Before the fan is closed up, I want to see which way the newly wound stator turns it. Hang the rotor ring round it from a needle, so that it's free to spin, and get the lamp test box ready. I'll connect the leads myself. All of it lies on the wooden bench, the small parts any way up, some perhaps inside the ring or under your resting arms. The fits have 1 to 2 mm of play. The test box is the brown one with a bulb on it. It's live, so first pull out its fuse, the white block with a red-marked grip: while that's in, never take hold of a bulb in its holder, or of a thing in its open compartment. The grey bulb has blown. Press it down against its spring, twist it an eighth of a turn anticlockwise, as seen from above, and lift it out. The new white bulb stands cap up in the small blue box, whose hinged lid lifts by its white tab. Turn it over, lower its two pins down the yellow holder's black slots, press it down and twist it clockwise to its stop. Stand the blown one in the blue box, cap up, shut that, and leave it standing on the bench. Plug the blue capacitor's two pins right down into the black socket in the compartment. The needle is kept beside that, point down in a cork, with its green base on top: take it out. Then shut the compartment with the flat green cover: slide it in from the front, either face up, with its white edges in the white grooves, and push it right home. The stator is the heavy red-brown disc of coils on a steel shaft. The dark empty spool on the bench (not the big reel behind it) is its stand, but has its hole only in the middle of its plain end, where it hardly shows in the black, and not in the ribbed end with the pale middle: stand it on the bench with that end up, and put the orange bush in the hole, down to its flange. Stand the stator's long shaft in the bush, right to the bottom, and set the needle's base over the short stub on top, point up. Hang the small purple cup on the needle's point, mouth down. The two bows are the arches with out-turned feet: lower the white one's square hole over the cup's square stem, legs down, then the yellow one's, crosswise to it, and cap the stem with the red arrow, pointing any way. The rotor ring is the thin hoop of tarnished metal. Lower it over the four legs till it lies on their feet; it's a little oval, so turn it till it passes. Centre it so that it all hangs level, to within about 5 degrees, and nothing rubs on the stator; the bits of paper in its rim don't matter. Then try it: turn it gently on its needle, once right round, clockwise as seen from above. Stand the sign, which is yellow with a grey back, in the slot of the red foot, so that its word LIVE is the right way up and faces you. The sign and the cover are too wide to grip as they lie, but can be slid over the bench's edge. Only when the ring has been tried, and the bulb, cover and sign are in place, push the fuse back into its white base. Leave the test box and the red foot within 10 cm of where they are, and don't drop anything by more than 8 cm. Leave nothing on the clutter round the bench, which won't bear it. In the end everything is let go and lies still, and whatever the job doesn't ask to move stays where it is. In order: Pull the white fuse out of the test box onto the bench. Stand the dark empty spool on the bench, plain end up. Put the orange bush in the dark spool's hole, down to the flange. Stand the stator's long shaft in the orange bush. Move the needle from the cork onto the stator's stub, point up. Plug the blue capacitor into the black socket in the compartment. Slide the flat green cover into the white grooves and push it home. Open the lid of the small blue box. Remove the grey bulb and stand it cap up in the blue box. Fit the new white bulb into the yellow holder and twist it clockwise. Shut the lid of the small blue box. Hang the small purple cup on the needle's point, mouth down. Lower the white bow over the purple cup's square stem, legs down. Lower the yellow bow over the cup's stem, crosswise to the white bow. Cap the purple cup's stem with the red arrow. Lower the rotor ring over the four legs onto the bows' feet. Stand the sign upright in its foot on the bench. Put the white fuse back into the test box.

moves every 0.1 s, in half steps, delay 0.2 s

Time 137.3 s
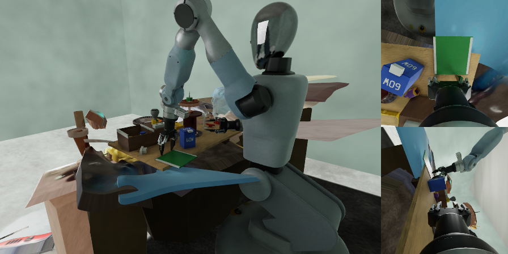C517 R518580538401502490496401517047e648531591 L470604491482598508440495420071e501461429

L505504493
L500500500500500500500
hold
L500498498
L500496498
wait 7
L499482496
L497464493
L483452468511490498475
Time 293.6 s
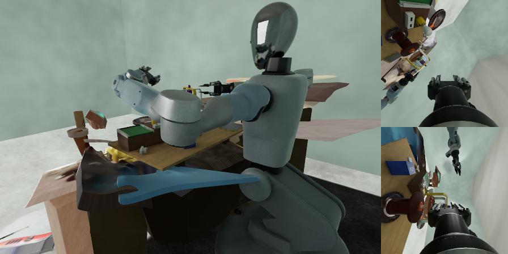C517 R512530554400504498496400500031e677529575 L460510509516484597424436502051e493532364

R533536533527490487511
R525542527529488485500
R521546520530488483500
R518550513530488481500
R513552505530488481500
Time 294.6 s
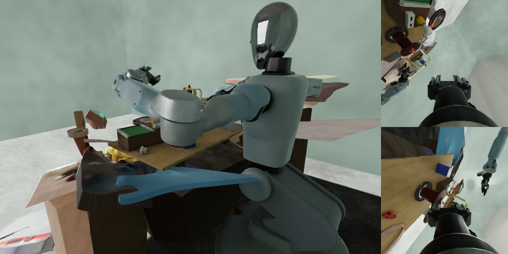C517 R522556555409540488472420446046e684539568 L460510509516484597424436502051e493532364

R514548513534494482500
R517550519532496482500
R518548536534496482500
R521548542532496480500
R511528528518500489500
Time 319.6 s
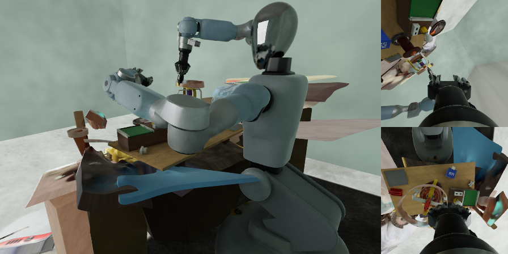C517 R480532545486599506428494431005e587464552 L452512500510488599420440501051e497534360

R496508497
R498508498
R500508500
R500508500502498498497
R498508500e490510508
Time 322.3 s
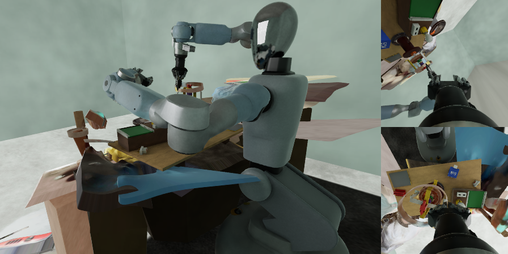C517 R478539544492599514425503434005e579467549 L452512500510488599420440501051e497534360

R502514500
R502514500
R502516502
R502514502
R502514502
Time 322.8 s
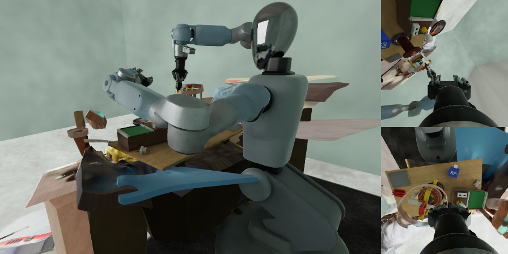C517 R478542544492599514425504434005e579467550 L452512500510488599420440501051e497534360

R502514500
R502516500
R502514500
R502514502
R502516502
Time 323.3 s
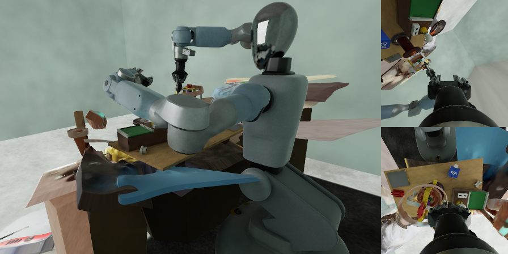C517 R478544544492599514425504434005e579467550 L452512500510488599420440501051e497534360

R502516500
R502514500
R502514500
R502516502
R502516500
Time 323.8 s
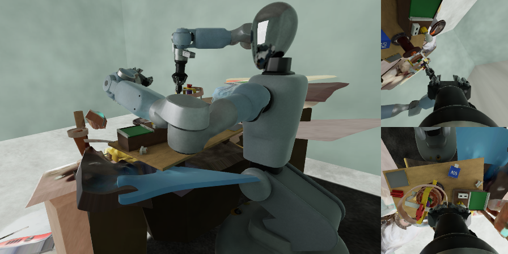C517 R478546544492599514425503434005e579468551 L452512500510488599420440501051e497534360

R502514500
R502514500
R502514502
R502516502e497510514
R502514500e497510514
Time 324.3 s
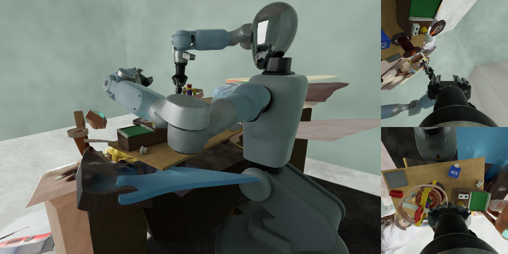C517 R478549544492599514425504434005e579468551 L452512500510488599420440501051e497534360

R502514498
R500514498
R500516498
R502514500
R504514501
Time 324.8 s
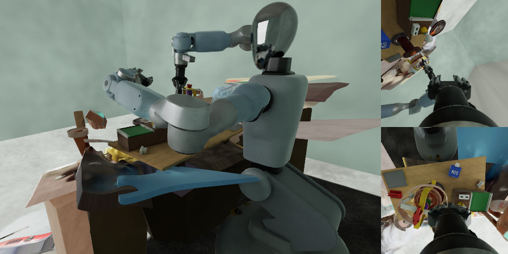C517 R478551544492599514425504434005e578470553 L452512500510488599420440501051e497534360

R502514500
R502516500
R502514500
R502514500
R502514502
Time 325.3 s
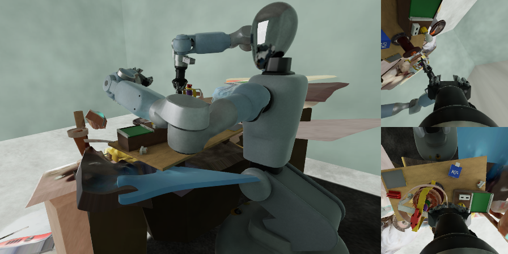C517 R478554544492599514425504434005e578470553 L452512500510488599420440501051e497534360

R502516502
R502514500
R502514500
R502516500
R502516500e497512514
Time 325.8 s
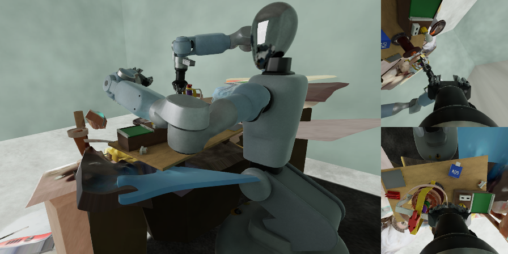C517 R478556544492599514425504434005e578471554 L452512500510488599420440501051e497534360

R502514500e497512514
R502514498
R502514498
R502516498
R502514500
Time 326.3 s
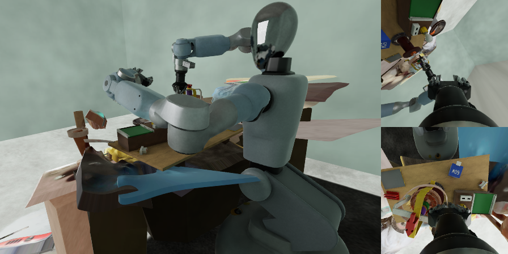C517 R478558544492599514425504434005e578472556 L452512500510488599420440501051e497534360

R502514500
R502514500
R502512500
R502508500
R502504500
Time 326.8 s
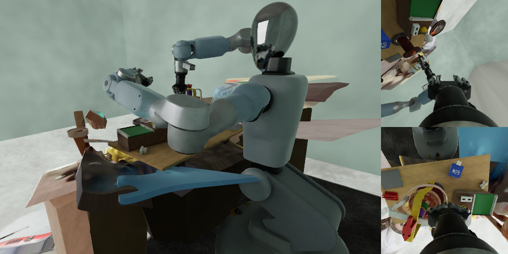C517 R478561544492599514425504434005e577473556 L452512500510488599420440501051e497534360

R502504500
R502504500
hold
R500502502500500500516
R500502500500500500516
R500502500500500500513
hold
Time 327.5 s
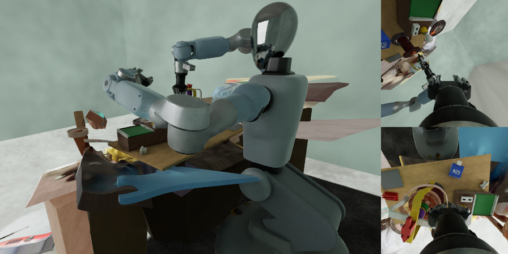C517 R478561544493599514425504434018e577473556 L452512500510488599420440501051e497534360

hold
hold
hold
hold
hold
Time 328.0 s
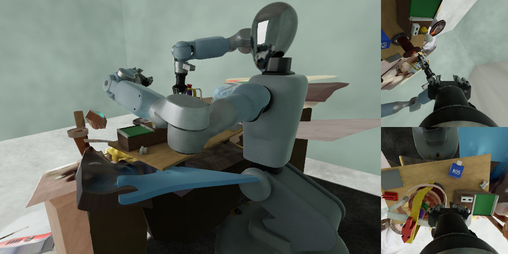C517 R478561544493599514425504434019e578473556 L452512500510488599420440501051e497534360

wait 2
R502484498
R505466497
R503442494
R501432492
R508432501505496507481
R517438509510492510481
R526458515514492513489
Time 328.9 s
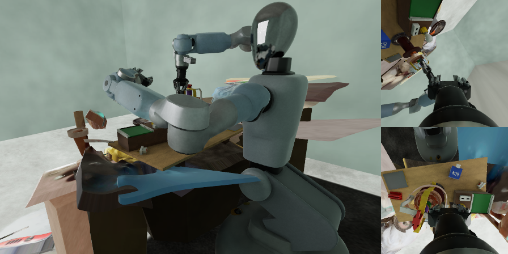C517 R480548544490598516426504433006e583469555 L452512500510488599420440501051e497534360

R524478511512492512500
R525490509511492508500
R519492508509492506500
R514492503505494505500
R510492502505496505500e523486494
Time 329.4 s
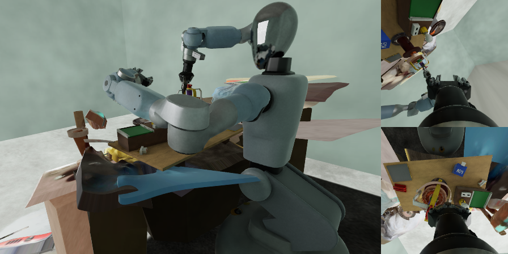C517 R485543547481595524430504429000e592464556 L452512500510488599420440501051e497534360

R510492502505496505500e522486492
R511494504505496505500
R511494506505496505500
R509494504506496503500
R508494501
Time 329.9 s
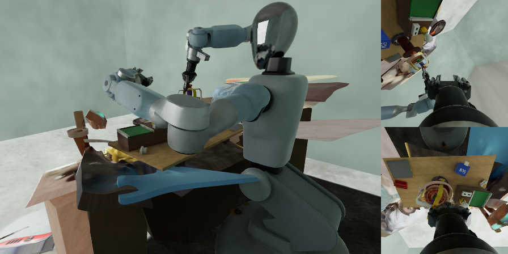C517 R488542548476593528432504427000e598462556 L452512500510488599420440501051e497534360

R504496499
hold
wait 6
R493498503500500502500
R487498506
R484500509
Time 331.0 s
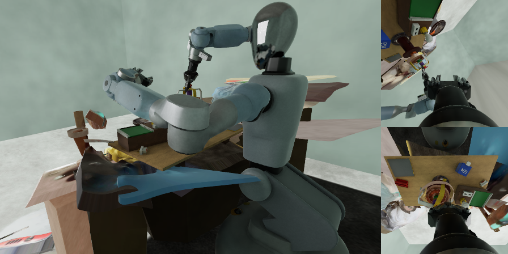C517 R488541548475593528433504426000e599462556 L452512500510488599420440501051e497534360

R484502509
R486502510
R486502512
R487502514
R487502514
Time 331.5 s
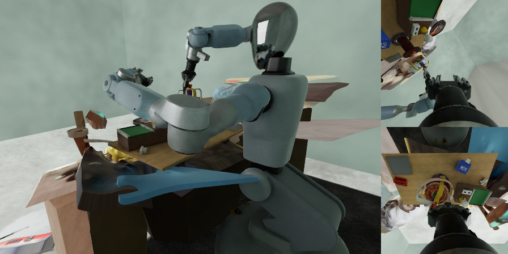C517 R485541550474592528433504426000e597463556 L452512500510488599420440501051e497534360

R487502516
R487502518
R486502522
R487502524
R489504526e493516517
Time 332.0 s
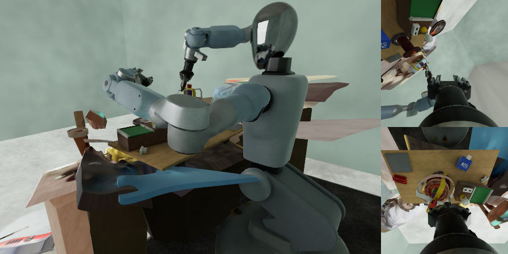C517 R481541555474592528433504426000e595465558 L452512500510488599420440501051e497534360

R491502527e494518519
R496502530
R498500532
R502502535
R505502538
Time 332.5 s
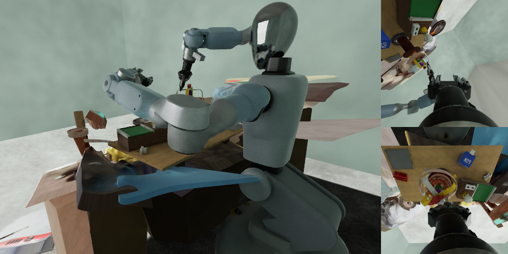C517 R480541562474592528433504426000e595467561 L452512500510488599420440501051e497534360

R513502537
R518502536
R523504531
R527504527
R532502522
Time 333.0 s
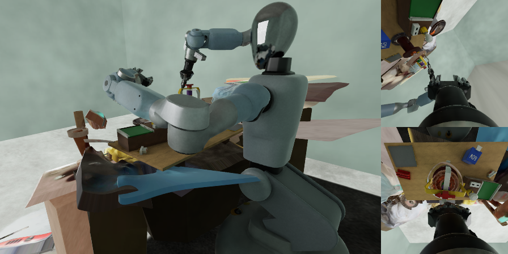C517 R484541570474592528433504426000e599469564 L452512500510488599420440501051e497534360

R533502518
R535502511
R537502507
R538502501
R539502497
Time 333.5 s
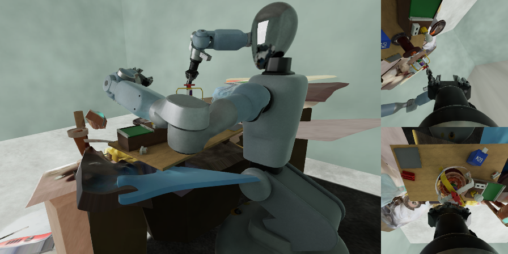C517 R493541574474592528433503426000e608469567 L452512500510488599420440501051e497534360

R538502491
R537502487
R534504480
R531504475
R528504471
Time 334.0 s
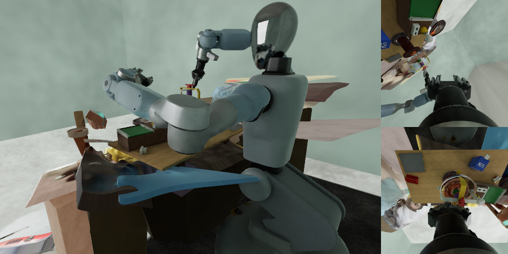C517 R501541571474592528433504426000e615468568 L452512500510488599420440501051e497534360

R524502470e521484484
R517500464e516480479
R512500466
R507502463
R501502462
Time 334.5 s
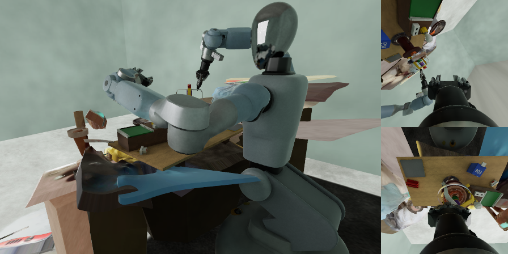C517 R506541563474592528432504426000e619466565 L452512500510488599420440501051e497534360

R495502462
R490502464
R486500465e482480474
R482500468e479480472
R474500475
